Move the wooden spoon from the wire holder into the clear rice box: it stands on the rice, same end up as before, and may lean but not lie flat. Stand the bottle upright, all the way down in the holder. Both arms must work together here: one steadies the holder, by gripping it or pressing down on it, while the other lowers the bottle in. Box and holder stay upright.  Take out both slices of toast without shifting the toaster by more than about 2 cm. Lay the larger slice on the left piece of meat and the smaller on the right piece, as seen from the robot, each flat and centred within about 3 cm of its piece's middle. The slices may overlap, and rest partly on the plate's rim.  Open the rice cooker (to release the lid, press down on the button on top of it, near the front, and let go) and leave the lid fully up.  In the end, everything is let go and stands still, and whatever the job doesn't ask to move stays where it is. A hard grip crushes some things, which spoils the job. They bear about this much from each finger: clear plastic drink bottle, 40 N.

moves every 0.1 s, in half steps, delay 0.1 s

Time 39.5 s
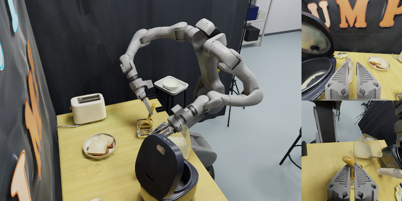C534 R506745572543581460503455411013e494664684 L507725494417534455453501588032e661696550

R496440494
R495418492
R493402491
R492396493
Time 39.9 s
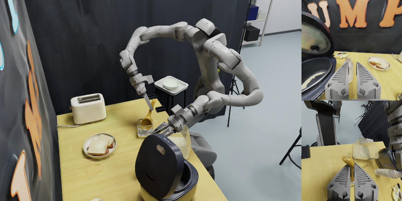C534 R507734572544581461503455411013e492659684 L507725494417534455453501588032e661696550

R501394486498500500490
R512396477498498498490
R548434449495494488490
R582470426494490479490
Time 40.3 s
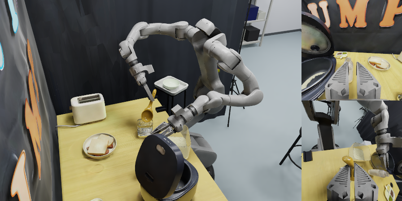C534 R510715569547579461502455411013e490652682 L507725494417534455453501588032e661696550

R599490417496488474490e488514415
R603492415496486472490e495520403
R590494427498486476490
R583498436500488478490
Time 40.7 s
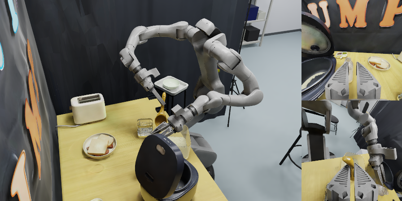C534 R527713553563569463500452412013e489655667 L507725494417534455453501588032e661696550

R559502458501490486490
R540502473501494490490
R519496485498496494490e502492480
R508494495e496486494
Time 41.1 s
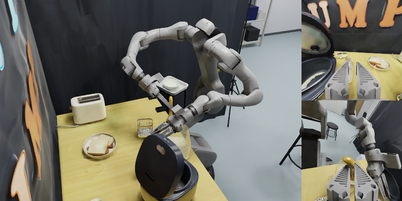C534 R537714546571563467500454411013e490660656 L507725494417534455453501588032e661696550

R500490496
R500490496
R502492498
R502494498
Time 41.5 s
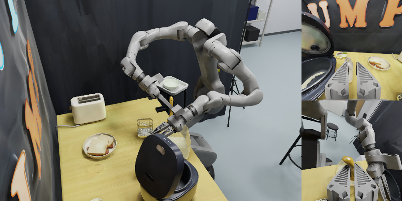C534 R537714546571562467500453412013e490659655 L507725494417534455453501588032e661696550

R500494498
R500496498
hold
hold
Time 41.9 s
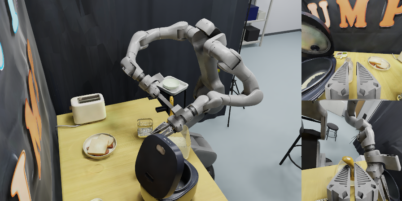C534 R538713546571562467501453412013e490659655 L507725494417534455453501588032e661696550

hold
R500518502
R500536506
R501570512
R503590514e512536505
R507598519e514542503
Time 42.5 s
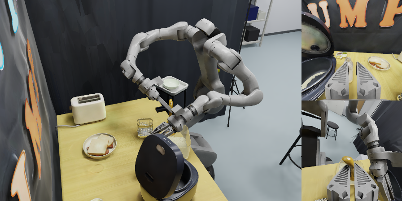C534 R537722546571562467501452412013e491662655 L507725494417534455453501588032e661696550

R505592516502502500490
R505574516
R505554518
R505538516
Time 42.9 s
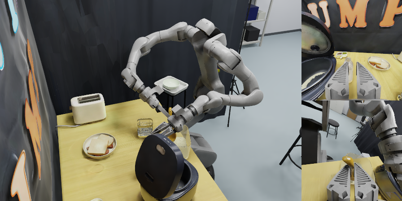C534 R537737549570562466500453412013e494669656 L507725494417534455453501588032e661696550

R505530516
R503520510500500500533
R501512508500500500533
R502508506502500500526
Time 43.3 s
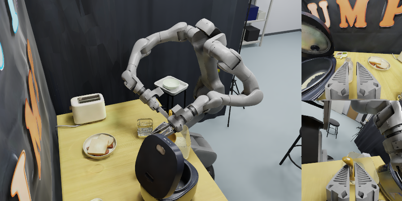C534 R537741551571562466500452412030e495671657 L507725494417534455453501588032e661696550

R502508506502498500505
R502508504
R504506504
R504504504
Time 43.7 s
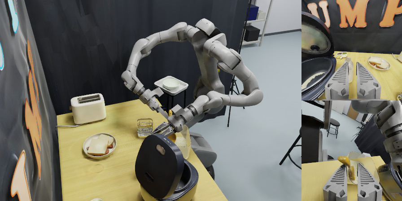C534 R537742551571562467501452412044e495671656 L507725494417534455453501588032e661696550

R502502502
hold
hold
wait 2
R489492507 L498516498502492500515
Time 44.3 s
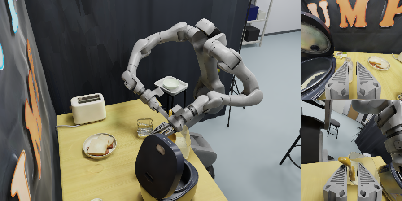C534 R537742551571562467501453412044e495671657 L507725494417534455453501588032e660696550

R477482514 L496534494502484500515
R444464528500508498500 L495556482500468500537
R417450538502514498500 L494572475498458502531
R410468529510536497500 L494554479498466502527
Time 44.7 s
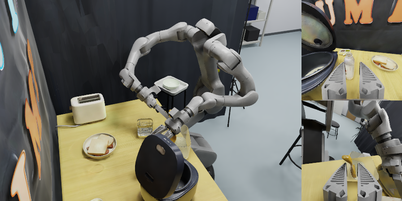C534 R531738556571562466497454411044e494669662 L507735494426536443440501580065e655702555

R415488514517558493500 L495532484500478502514
R415504512519568489496 L497510490500490502507
R415506510517568487500 L498500494
R419508510517568485495 L500496494
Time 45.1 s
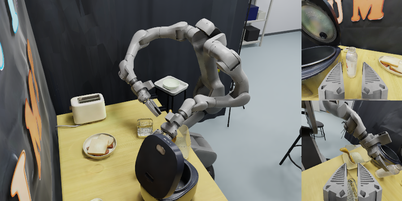C534 R516736558558561447460465415041e493663680 L506742492433535434430500571084e647708560

R419508510515568485500 L500496494
R421508510513566485500e530500575 L502496496
R421510510513566483500e533506563 L502498496
R427514513511566481495
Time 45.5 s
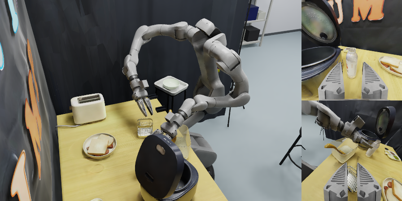C534 R500737559536562430421480442038e497661696 L505741492433535434430500571084e647708560

R429514515509566481495
R435510511505558482500
R445510510505548484500
R461506507503532490500
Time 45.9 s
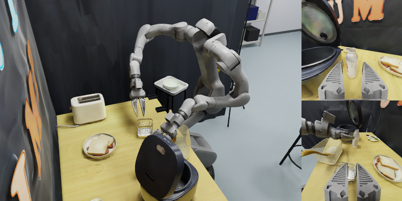C534 R487740561512562423402496482033e502662704 L505741492433535434430500571084e647708560

R476502504502520496500e509512509
R488498501500510498500
R500504504
hold
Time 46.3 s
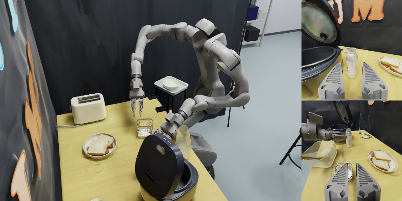C534 R483741561504563422400500494033e504663705 L506741492433535434430500571084e647708560

R496496500
R496496500
R496496500
R496496498
hold
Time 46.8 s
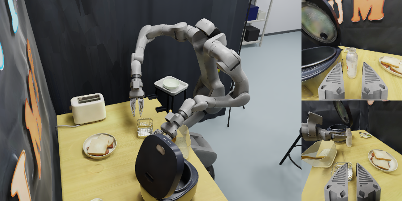C534 R483741561504563422400500495033e504663705 L506741492433535434430501571084e647708560

hold
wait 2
R500516498 L491506491
R500532496 L481510481
R501544492 L464514469
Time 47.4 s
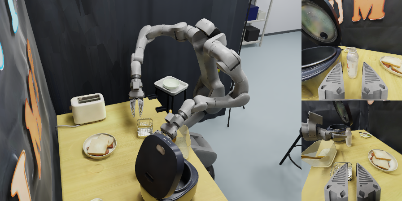C534 R482742561504563422400500495033e504664705 L505742490434535433429501571084e645708559

R505550492 L453520464
R507544492 L451520464
R506536494 L455518464
R504522496500498500495 L464514473
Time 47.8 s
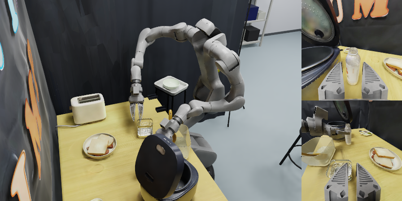C534 R482750560504563422400500495033e504668702 L498746482434535433429501571084e638712555

R502510498500498500495 L473508484
R504504500500498500493 L484504493502500502495
R504502500500498500493 L490502499500500502495
R504502500500500500493 L494498502500502500493
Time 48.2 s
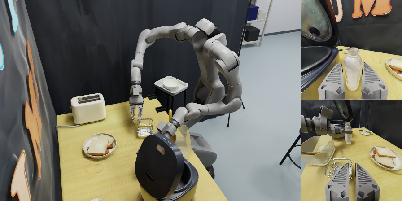C534 R482752559505563423400500494024e504669701 L494748479434534433429501570081e634713553

R502502500500500500493 L494498504500502500493
R502500500500500500493 L494498504502502500493
R500500500500500500493 L496500504502500500493
R500500500500500500495 L498500502500500500493
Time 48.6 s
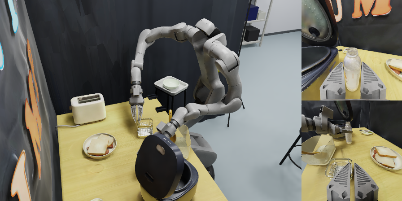C534 R483753560505563423400500494012e504669701 L494748479434534433429500571072e633713553

R500500500500500500495 L498500502500500500493
R498498500500500500495 L498500502500500500495
R498498500 L498500502500500500495
L500500500500500500507
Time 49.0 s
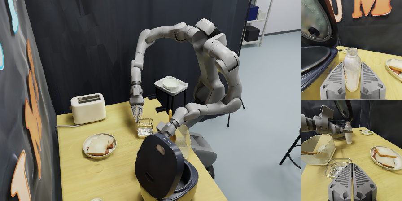C534 R483753560505563423400500494002e504669701 L493748479434534434429500571070e633713553

hold
hold
L500484500
L500466500
